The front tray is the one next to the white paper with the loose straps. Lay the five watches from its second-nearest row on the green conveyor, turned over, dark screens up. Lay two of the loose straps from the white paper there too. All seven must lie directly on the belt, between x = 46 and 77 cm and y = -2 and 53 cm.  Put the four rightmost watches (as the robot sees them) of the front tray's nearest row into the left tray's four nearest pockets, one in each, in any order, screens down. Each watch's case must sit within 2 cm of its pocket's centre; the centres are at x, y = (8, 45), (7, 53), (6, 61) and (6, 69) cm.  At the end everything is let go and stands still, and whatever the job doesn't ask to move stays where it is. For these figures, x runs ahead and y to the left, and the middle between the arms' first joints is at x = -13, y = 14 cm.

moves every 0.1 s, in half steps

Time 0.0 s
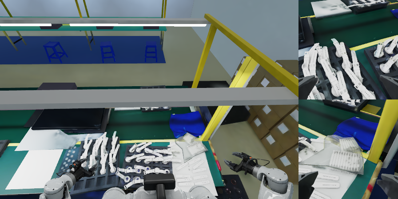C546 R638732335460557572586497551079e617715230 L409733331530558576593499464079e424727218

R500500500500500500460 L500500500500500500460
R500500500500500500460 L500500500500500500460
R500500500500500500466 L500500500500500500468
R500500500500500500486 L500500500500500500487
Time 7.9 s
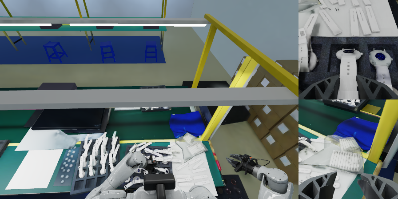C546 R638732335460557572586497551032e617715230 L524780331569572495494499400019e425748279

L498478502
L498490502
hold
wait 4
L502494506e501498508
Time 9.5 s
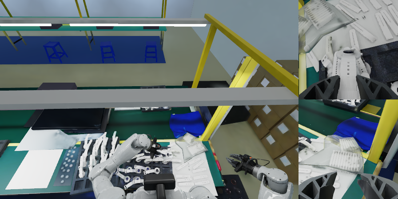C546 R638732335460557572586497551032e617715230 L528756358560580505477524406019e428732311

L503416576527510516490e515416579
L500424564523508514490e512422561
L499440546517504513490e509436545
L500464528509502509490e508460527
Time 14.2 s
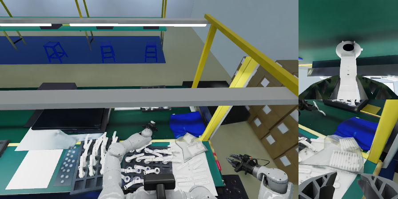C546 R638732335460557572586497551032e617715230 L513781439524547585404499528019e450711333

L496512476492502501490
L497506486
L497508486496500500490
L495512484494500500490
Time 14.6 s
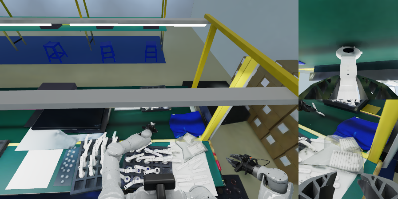C546 R638732335460557572586497551032e617715230 L513782436525550583404500528019e448710332

L495512486494500502490
L497510488
L497512486
L495516484
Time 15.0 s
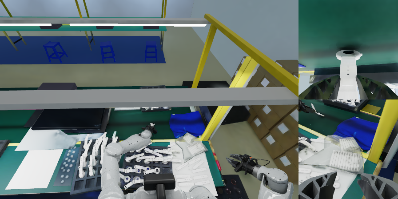C546 R638732335460557572586497551032e617715230 L512783434524551582404500528019e447710332

L497516486
L499514490496500500522
L499512492496500500522
L498510494496500500519
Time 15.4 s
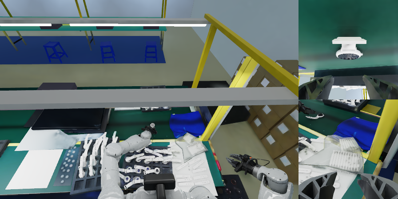C546 R638732335460557572586497551032e617715230 L512785433524552582404500528038e446710332

L498506496
L500504496
L500504498
hold
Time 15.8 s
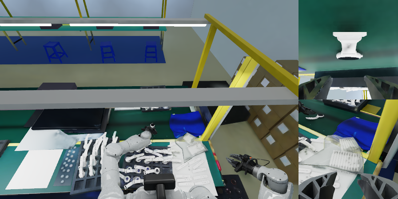C546 R638732335460557572586497551032e617715230 L512785433524553581404500528040e446710332

L498490496
L498476494
L500476498
L502474498
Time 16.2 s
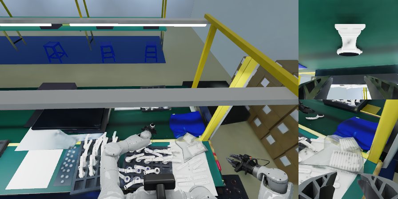C546 R638732335460557572586497551032e617715230 L511783432524553581404500528040e444709332

L498474496
L500476498
L502488500
L502496502
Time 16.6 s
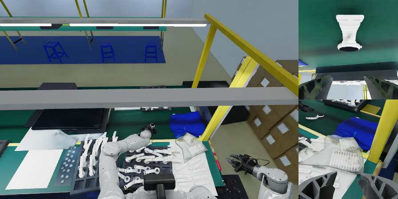C546 R638732335460557572586497551032e617715230 L511780431524553581404500528040e442707332

L500496502
L500496502
L500496502
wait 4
L498498500e498500500
L496496498498496496500e494496500
L492492493495490490500e490490499
L489486487489486483500e484486499
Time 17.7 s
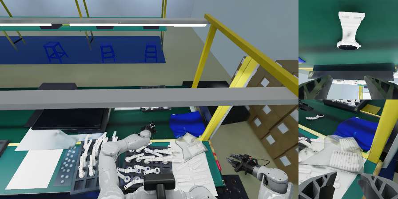C546 R638732335460557572586497551032e617715230 L510779430523555581403507523040e441706332

L485484481485482481500e476482496
L484478477484480477500e474478496
L486478469482478473500e470474494
L482478463478474472500e468472492
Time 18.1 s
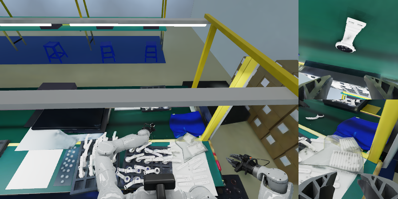C546 R638732335460557572586497551032e617715230 L506776425520562576403526504040e435701331

L485480451474474472500e466472492
L488478443472474472500e465470490
L490480433468474474500e465468488
L495480424466476474500e465468486
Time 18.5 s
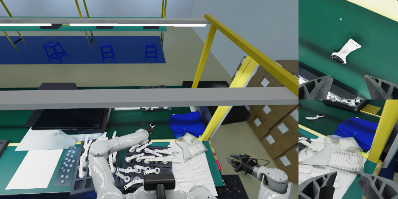C546 R638732335460557572586497551032e617715230 L503773412519575564412542477040e429695329

L498478416466478476500e465470484
L500480410465478480500e465472482
L504480404465482482500e469474482
L507480402465484482500e471476480
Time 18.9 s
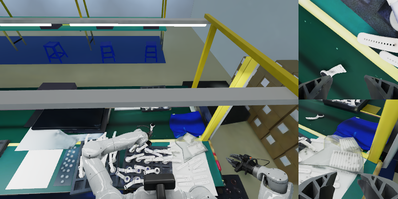C546 R638732335460557572586497551032e617715230 L503770392523586545425545452040e422690325

L506478406467486484500e473478480
L508478412471490488500e477480482
L507480422475492490500e481484485
L506484434478494493500e485488487
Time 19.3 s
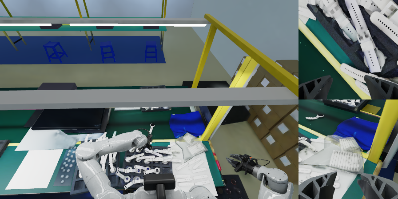C546 R638732335460557572586497551032e617715230 L504766375528592528433539437040e417686322

L503486450484496495500e489492491
L502492472492498497500e492494493
L501496490e498498498
hold
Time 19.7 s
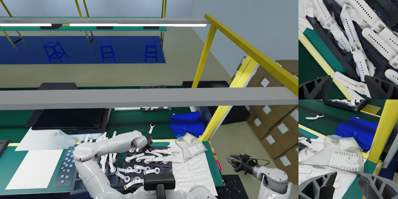C546 R638732335460557572586497551032e617715230 L505765370529593523434537435040e416685321

hold
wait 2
L501510486494496496500e492508493
L503530452481488481500e472528476
L506552412466476462500e447554448
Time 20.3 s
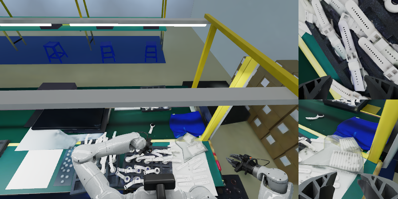C546 R638732335460557572586497551032e617715230 L505767366534592520439538430040e414687319

L502560382455462449500e429568419
L497556369449448447500e425566395
L482546375447436452500e430550379
L469538390451432461500e442528374
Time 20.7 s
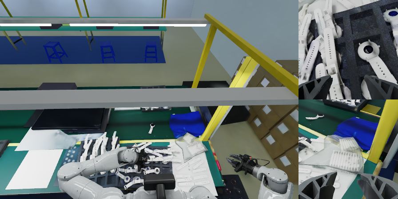C546 R638732335460557572586497551032e617715230 L504777341564577510490521403040e398699296

L460530409456436473500e456508383
L461524427465450484500e470496408
L471516454478468493500e484492443
L489508479492488497500e493494478
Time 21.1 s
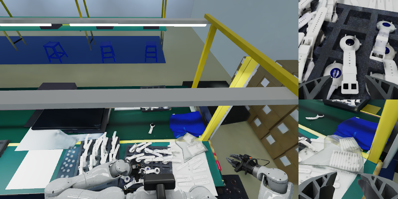C546 R638732335460557572586497551032e617715230 L497781329568572515522500402040e393699280

L498502494
hold
hold
hold
L508508501500500500494
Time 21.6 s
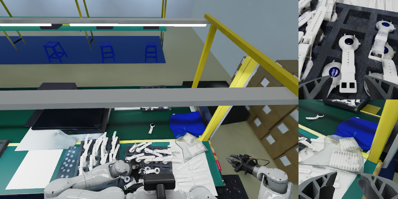C546 R638732335460557572586497551032e617715230 L497781329568572515522500402040e392699279

L514514503500500500494
L516518503
L514520503
L514522501
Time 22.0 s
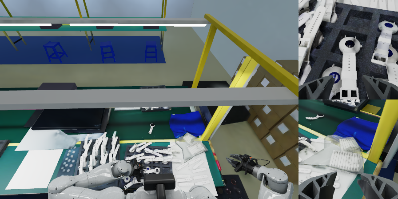C546 R638732335460557572586497551032e617715230 L500784330568572516522501402035e394702283

L514522501
L514522501
L514520503
L512518501
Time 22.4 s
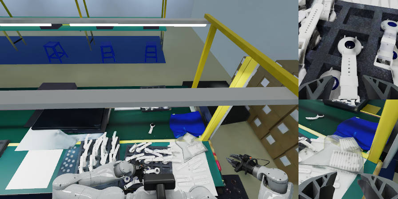C546 R638732335460557572586497551032e617715230 L503787330568572516522501402035e395705287

L510516501
L508514501
L504510500
L502508498498498500466
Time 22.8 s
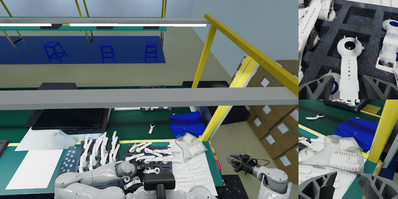C546 R638732335460557572586497551032e617715230 L504789331568572516522501402028e396706289

L500506498498498500466
L500504498498500500479
L500504498498500500482
L500504500500500502482
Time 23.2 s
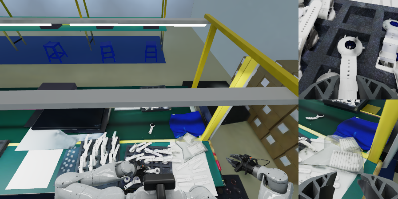C546 R638732335460557572586497551032e617715230 L505789331568572516522500403019e396706289

L498502500500500502482
L498490500
L500478500
L500468502
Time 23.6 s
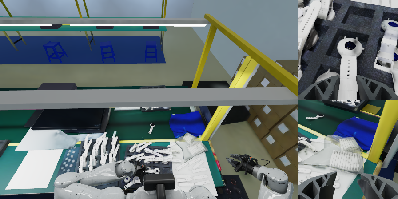C546 R638732335460557572586497551032e617715230 L504787330567573515522499403019e396705288

L502464502
L502466504
L502466504
L502466504
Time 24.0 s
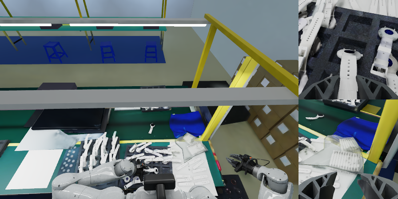C546 R638732335460557572586497551032e617715230 L504782330567573515522499403019e395703287

L502466502
L502476502
L502488504
L502494502
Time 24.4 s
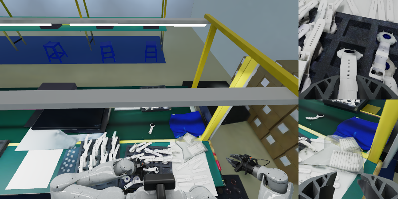C546 R638732335460557572586497551032e617715230 L504778330567572515522500403019e395702286

L502496502
L502496502
L502496502
L502496502
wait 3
L503492508504506500490e502498506
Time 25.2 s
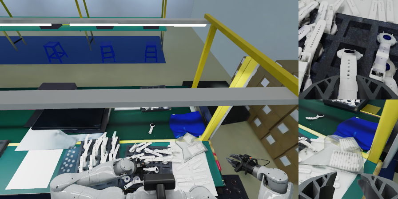C546 R638732335460557572586497551032e617715230 L505778330567572515521500402019e395702287

L514476531516520503490e508496527
L522454564533536510490e516488553
L522436590547546519490e527474574
L515424603552550530490e535458582
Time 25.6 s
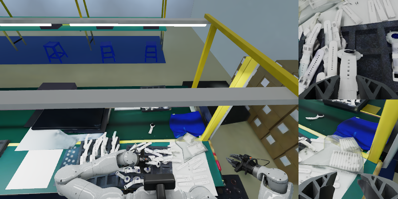C546 R638732335460557572586497551032e617715230 L509768342564575515493525403019e399698297

L505418609552548538490e539444581
L495414608549538539490e539436569
L490422594542526535490e533440550
L490446561526514524490e522458530
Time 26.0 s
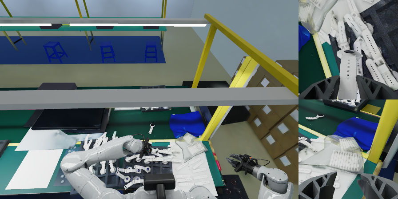C546 R638732335460557572586497551032e617715230 L508754359550583524463545419019e405688309

L494478528509504509490e509482513
L497496508
L498504502
L498502502
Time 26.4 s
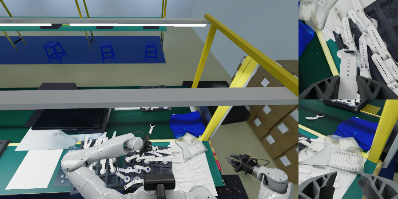C546 R638732335460557572586497551032e617715230 L508751363547584526459547422019e406686311

L498502502
L498502502
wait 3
L499504508502500502490e502500504
L496508530508500505490e507502511
L492516564516498507490e515504517
L488526591522498507490e522508526
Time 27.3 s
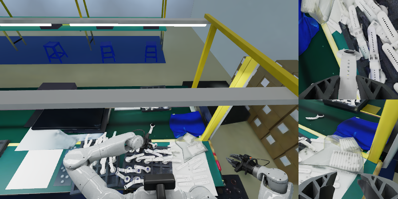C546 R638732335460557572586497551032e617715230 L507752370545584532458551425019e408686312

L482536613525498512490e530512532
L475542631531500518490e538516539
L470544642535502522490e545518543
L468548646536504526490e551520544
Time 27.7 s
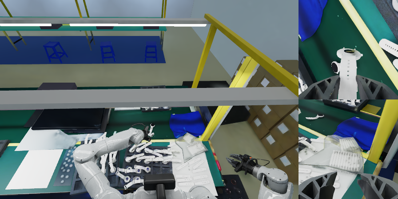C546 R638732335460557572586497551032e617715230 L502760400534578553449563441019e417689321

L466548648540508531490e557524544
L469546640542514537490e561528540
L469542630539518541490e566530538
L478538617537520543490e570532535
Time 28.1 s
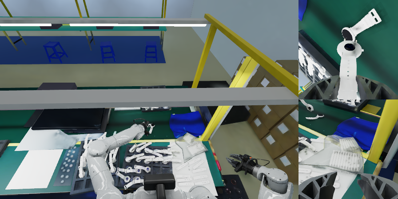C546 R638732335460557572586497551032e617715230 L497767428523566572427560468019e429694329

L483532607537522547490e572532531
L492530592533526548490e573532525
L497524578529526546490e571532519
L500520566525526546490e567530515
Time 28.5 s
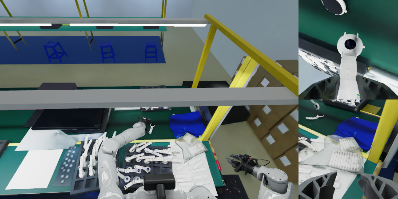C546 R638732335460557572586497551032e617715230 L497771446518554582407536497019e443700334

L505516552521524544490e563528510
L507512543519522541490e558526506
L508508533516518535490e550522503
L507508522510514529490e540518501
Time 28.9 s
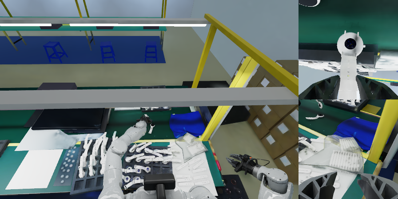C546 R638732335460557572586497551032e617715230 L499772454517548586402508515019e454705335

L505504516507510522490e528514500
L501504508503506512490e516508499
Le506504500
hold
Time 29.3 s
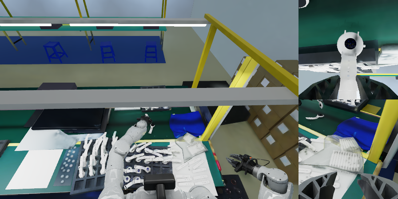C546 R638732335460557572586497551032e617715230 L499773456517547587402500519019e458706335

hold
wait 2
L500514498
L500524498
L499528490
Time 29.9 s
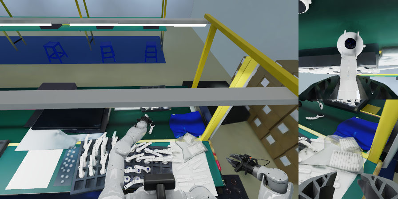C546 R638732335460557572586497551032e617715230 L499775456517547587402500519019e458708335

L497524484
L494518476
L494514472
L496506472
